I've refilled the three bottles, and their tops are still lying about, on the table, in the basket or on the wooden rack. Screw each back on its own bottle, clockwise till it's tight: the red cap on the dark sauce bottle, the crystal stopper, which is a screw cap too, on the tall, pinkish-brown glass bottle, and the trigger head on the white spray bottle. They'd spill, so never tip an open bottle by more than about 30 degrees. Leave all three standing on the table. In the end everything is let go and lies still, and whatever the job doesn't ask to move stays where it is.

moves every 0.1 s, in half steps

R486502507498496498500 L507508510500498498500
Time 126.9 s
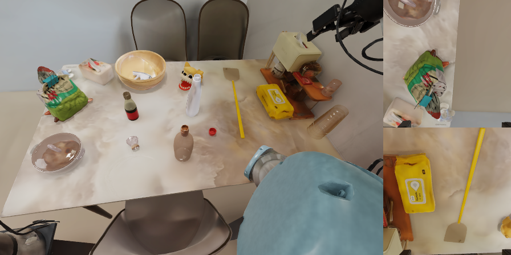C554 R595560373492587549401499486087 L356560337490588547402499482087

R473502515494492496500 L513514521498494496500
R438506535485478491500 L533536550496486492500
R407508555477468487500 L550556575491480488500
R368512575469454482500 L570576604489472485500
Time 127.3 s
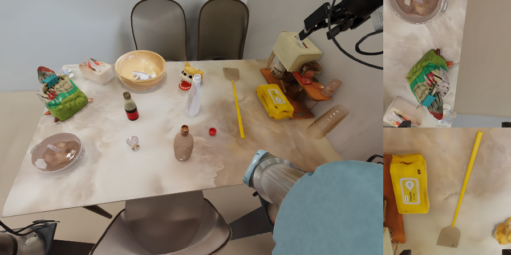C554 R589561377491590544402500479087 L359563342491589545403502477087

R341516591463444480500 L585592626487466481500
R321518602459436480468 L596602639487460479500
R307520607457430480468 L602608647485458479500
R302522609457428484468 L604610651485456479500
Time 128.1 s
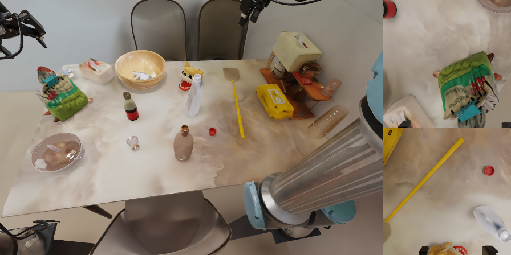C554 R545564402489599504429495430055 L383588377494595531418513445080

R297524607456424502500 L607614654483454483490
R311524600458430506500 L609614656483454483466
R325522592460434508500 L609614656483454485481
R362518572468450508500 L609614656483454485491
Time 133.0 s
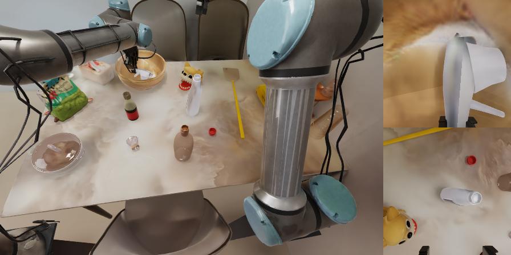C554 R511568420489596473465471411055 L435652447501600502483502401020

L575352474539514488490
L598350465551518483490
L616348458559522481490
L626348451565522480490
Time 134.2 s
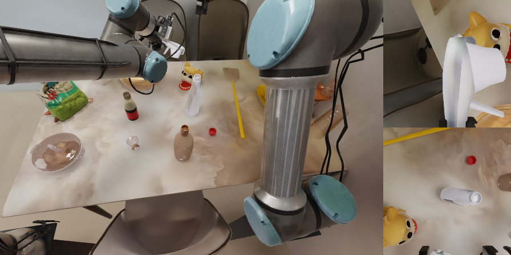C554 R511568420489596473465471411055 L480600431527567570467574442020

L625354445572514492490
L617364448568512492490
L590392459554508493490
L566416468540506496490
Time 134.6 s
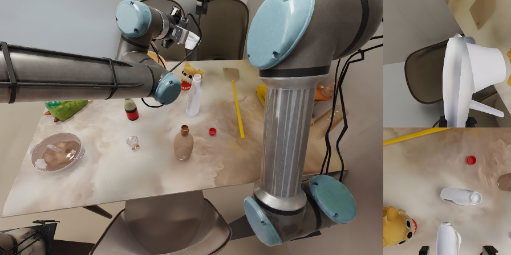C554 R511568420489596473465471411055 L494584425533544584467588466020

L541450480526502497490
L523470489514500499490
L512484493508500500490
L504490498
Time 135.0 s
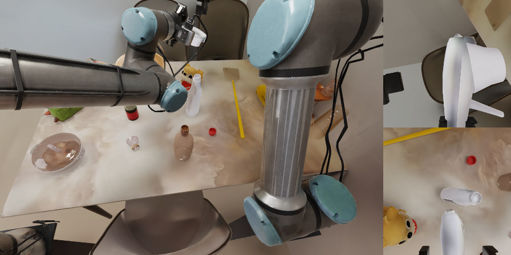C554 R511568420489596473465471411055 L498580423534537587467591474020

L500494500
L498496500
hold
hold
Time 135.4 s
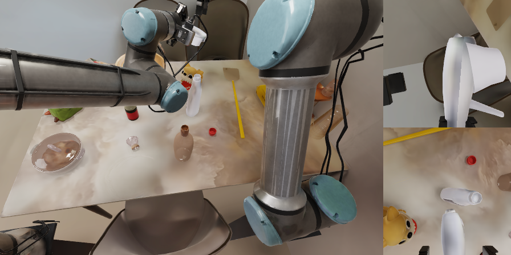C554 R511568420489596473465471411055 L498580423534536587467591475020

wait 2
R500510498
R498520494
R495544488498502502500
R493560480
R489578475
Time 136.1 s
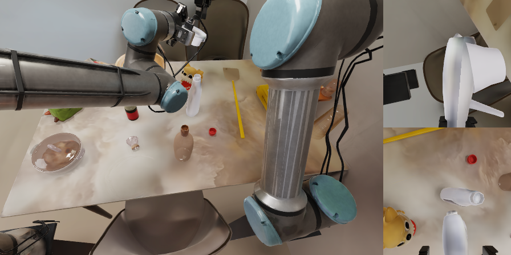C554 R511573419489596473465471411055 L498580423534536587467591475020

R486590469
R486584471
R489572473
R491552480
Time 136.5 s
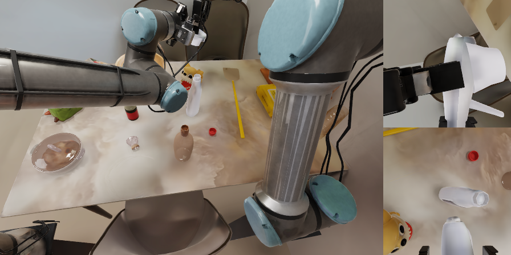C554 R510584416488595472465470411055 L498579423534536587467591475020

R493534484
R495520490500500502460
R498508494500500502460
R498502496500500502460
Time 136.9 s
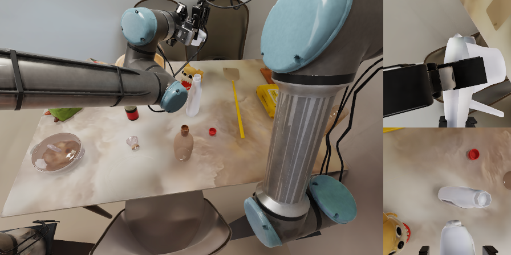C554 R509587415488595472465470411048 L498579423534536587468591475020

hold
R500496498500500500460
R500498498500500500463
R500498498500500500464
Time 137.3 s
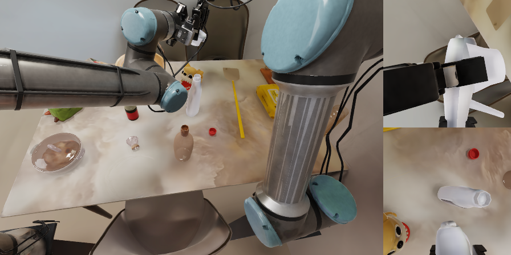C554 R509587415488595472465470411036 L498579423534536587468591475019

R500498498500500500464
L502500500500500500522
R500498500 L500500500500500500522
L497496488500500500522
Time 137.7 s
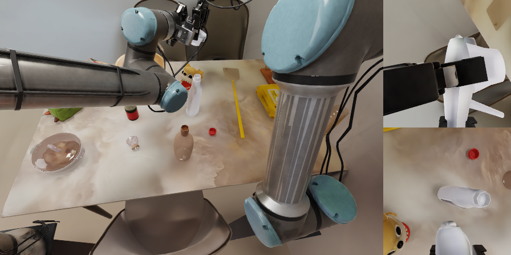C554 R509587415488595472465470411036 L498579423534536587468591475023

L493492478500500500522
L483486453498498496515
L476482431496498492500
L477496409489492477500
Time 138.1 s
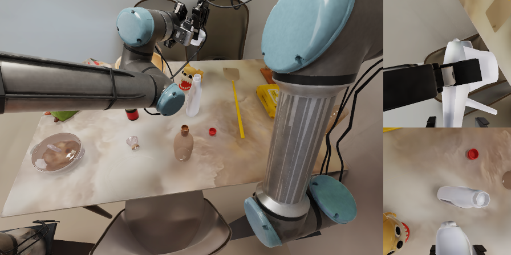C554 R509587415488595472465470411036 L497578418534536587469591474041

L478512393482486461500
R501506490504492500490 L490550384468476432500
R503510478508482502490 L499584378455468408500
R505522450520458501490 L511614377444460389538
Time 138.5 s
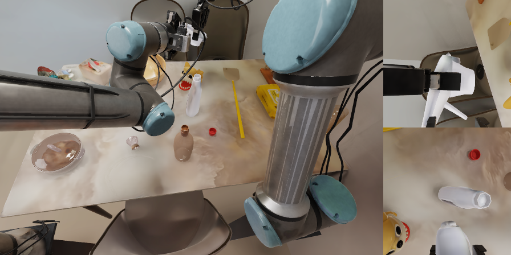C554 R509587414488596473468471410036 L496583405536538585495592461041

R510528421532434500490 L517634377435456375538
R513540399540414500490 L519640379433452373538
R516548381546398498490 L522642383431452374538
R514554385542402496490 L522644387429452380524
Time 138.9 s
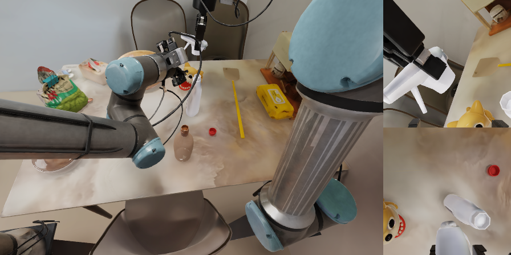C554 R511591403495599486499486401036 L498599390541541582548567443075

R514556393538410494490 L522642391429452382508
R512550421528434494490 L529638414434456393500
R509542443520454495490 L535634438441460405500
R504528466512472497490 L541614478454468430500
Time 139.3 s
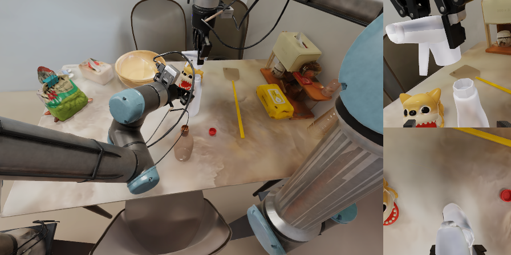C554 R512597393499600498529498404036 L502615380545543578579520443079

R503518480506486498490 L545598510467478450500
R501510490504492498490 L537572524480486471500
R502506494 L532548530489492483500
R502504496 L519530525494496492500
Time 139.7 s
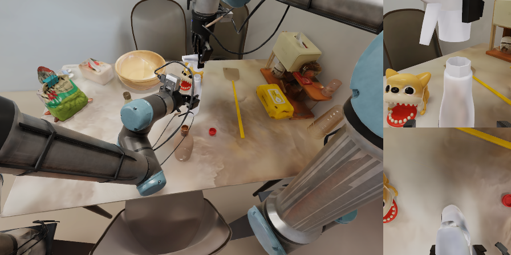C554 R512599392500600500533500406036 L506624381547544577585501448079

R500502498 L513518515
L507510510
L504506506
L502504504
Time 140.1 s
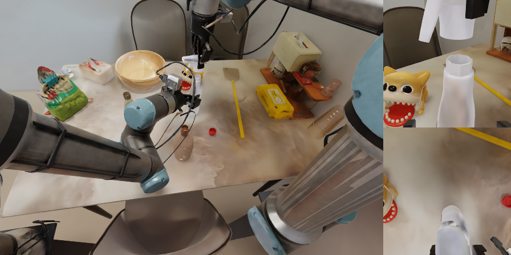C554 R512599391501600500534500406036 L507626382547544577585500448079

L500504502
hold
hold
hold
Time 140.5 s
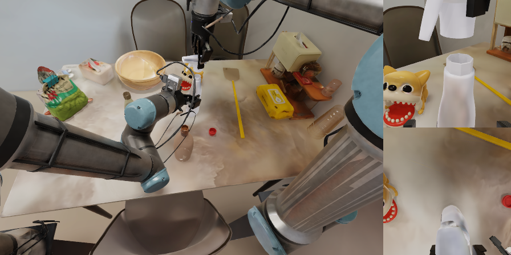C554 R512599391501600500534500406036 L508626383547544577585500448079

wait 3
R502502498 L504502502
R502504498500502502490 L506506506
R502510496 L515516517
R504516494500504502490 L521524527
R504526494 L530532538
R506532494 L535538548
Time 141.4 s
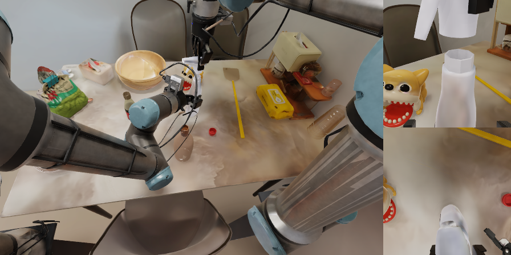C554 R512601391500600500533500406036 L510629386547544577585500448079

R504534494498504500490 L535538552
R504536496 L535534552
R502532498 L526528543
R502532498 L520520533
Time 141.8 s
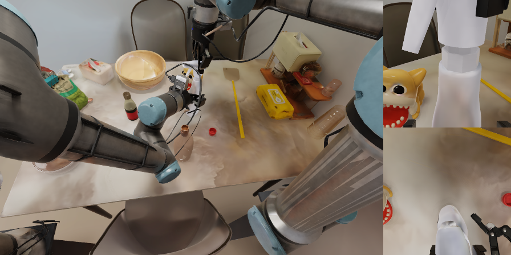C554 R512604390500600500532500405036 L514633391547544577585500448079

R502526500 L513512521
R502522500 L509508512
R502514500 L504504506502500500460
R502510500 L502502502502500500460
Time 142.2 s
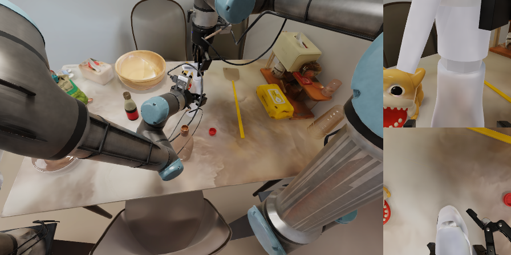C554 R513607390500600500531500405036 L515634393547544577585500448079

R500508500 L500500502502500500460
R500506500
R500504500 L500498500500500500460
L500498500500500500460
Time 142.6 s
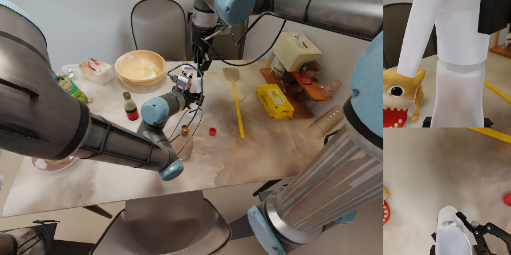C554 R513607390500600500531500405036 L515634393547544577585500448048

L500496500500500500460
L500492500500500500460
R500498500 L500488500500500500460
R500496500 L500484500
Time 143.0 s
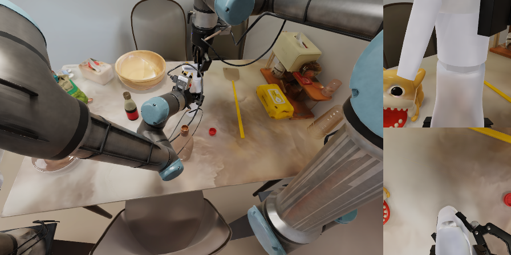C554 R513608390500600499531499405036 L515634394547544577585500448047

R500494500 L500480500
R500494500 L500478500
R500494500 L500482500
R500494502 L500488500
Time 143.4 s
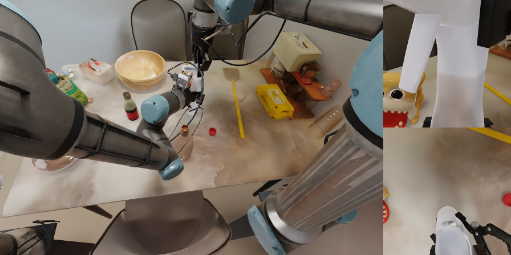C554 R513607390500600499531499405036 L515633393547544577585500448047

R500496500 L500490500
L500490500
L500492500
L500492500
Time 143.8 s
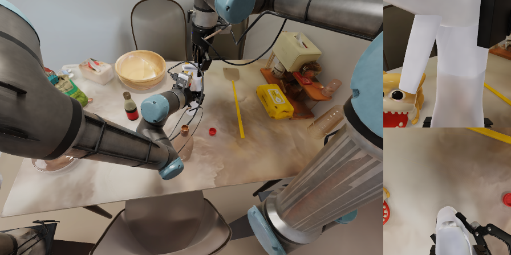C554 R513607390500600499531499405036 L515632393546544577585500448047

L500494500
L500496500
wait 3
R500504500
R500506500
R500508500500502500490
R500510500
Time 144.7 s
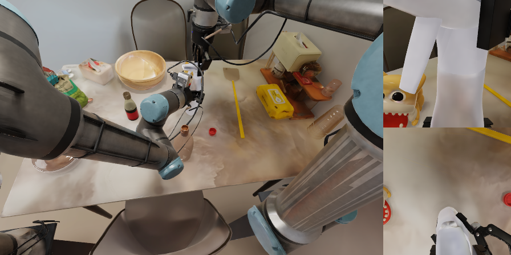C554 R513607390500600500531500405036 L515631394547544577585500448047

R500510500
R502510500500510500490
R502508500500518500490
R500508500500548500490
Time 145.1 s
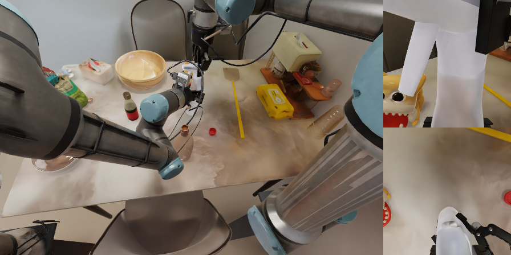C554 R513607390500600500527500404036 L515631394547544577585500448047

R500506498500576500490
R500506498500598500490
R500504498500614500490
R500504500500620500490
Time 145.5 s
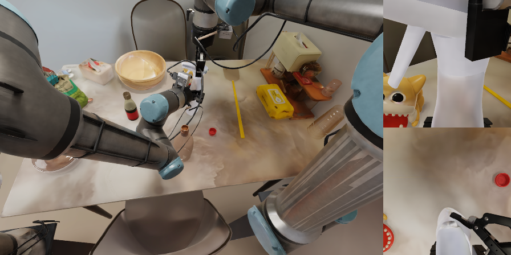C554 R513607390500600500491500400036 L515631394547543577585500448046

R500502500500624500490 L500504500
R500502500500626500490
R500502500500628500490
R500502500500628500490
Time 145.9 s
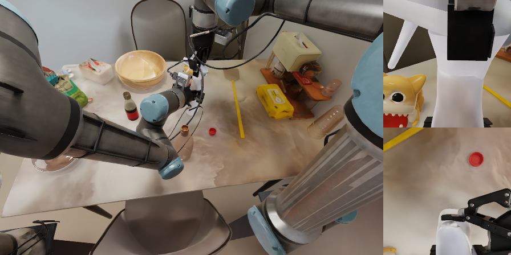C554 R513608390500600500442500419036 L515631394547544577585500448046

R500502500500628500490
R500502500500628500490
R500502502500628500490
R500502502500628500490
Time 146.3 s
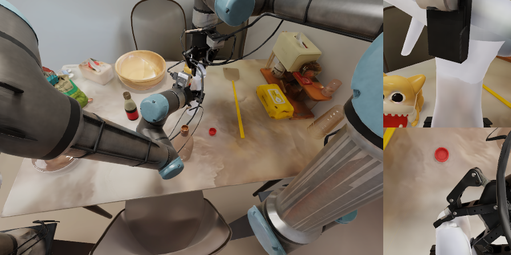C554 R513608390500600500411500454036 L515631394547544577585500448046

R500502502500628500490
R500502502500596500490
R500500502500566500463
R500500502500538500461
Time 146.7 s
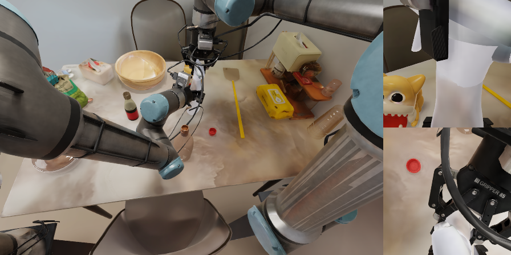C554 R513608390500600500400500502039 L515631394547543577585500448048

R500500502500518500461
R500500502500508500461
hold
hold
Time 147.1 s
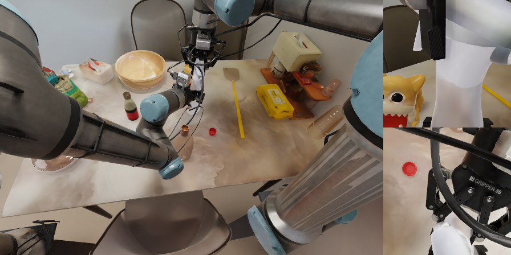C554 R513608390500600500400500508038 L515631394547543577585500448048

hold
hold
hold
R500498502500500500523 L500506500
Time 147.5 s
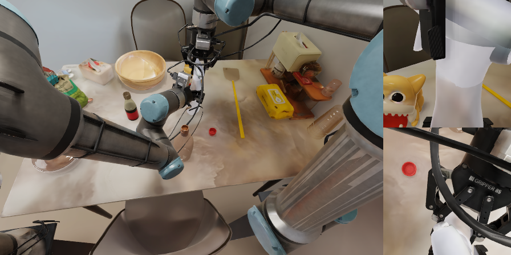C554 R513608390500600500400500508038 L515631394547544577585500448048

R500496502500500500523 L500510500
R500494500500500500523 L500514500
R500492500500500500523 L500516500
R500488500500500500520 L502516500
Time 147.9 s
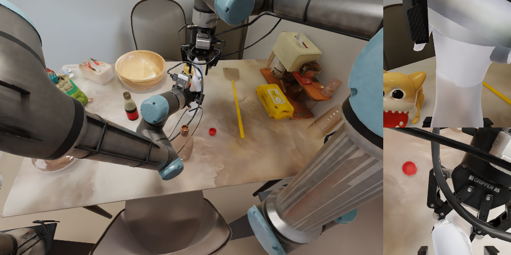C554 R513608390500600500400500508059 L515633394546544577586500448048

R500486498 L502508500
R500474498 L502504500500500500532
R500466498 L502500500500500500532
R500462498 L495494488500500500532
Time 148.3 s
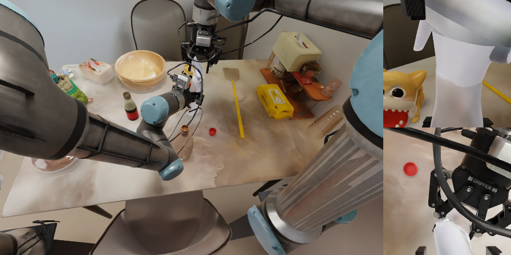C554 R513605390500600500400500508061 L515634394546544577586500448050

R500462498 L491490478500500500532
R500462498 L473474451500502500527
R500460498 L460454426500502498512
R500462498 L457450406492500502500
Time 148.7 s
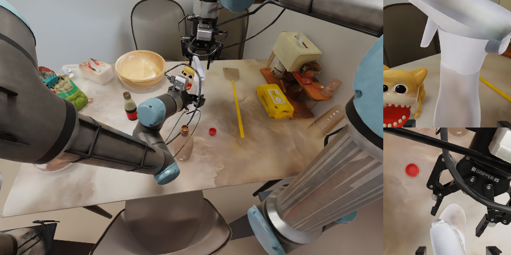C554 R513601390500600500400500508061 L513633390546544577586500448080

R500464498 L458450392484500505500
R500474498 L486472393467498514500
R500482498 L511496399449496521500
R498490498 L541522410434492530471
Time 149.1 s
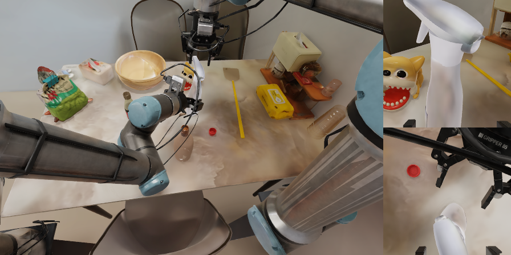C554 R513597390500600500400500508061 L510629377543556571586498449080

R498494498 L564540416420490536471
L576548424416488541471
L580550426414488541490
L582552427412486545486
